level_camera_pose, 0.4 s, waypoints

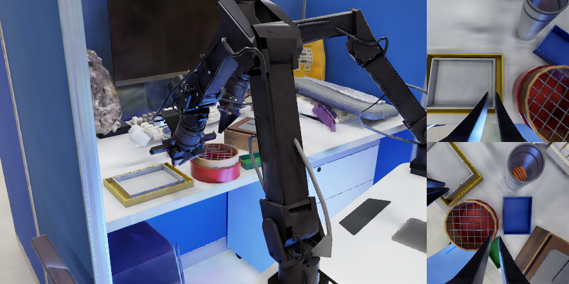R 21 349 1011, -33 94 2, 8 0 100, 16. L -87 398 895, -30 84 44, 82 0 57, 13. Camera 450, 0 36 93, 100 0 0
R505587503467594502508500600016 L478599474470584544582500557013

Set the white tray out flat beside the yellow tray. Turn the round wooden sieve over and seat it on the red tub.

R502596503466594503508500600016 L476607478469585543582501557013
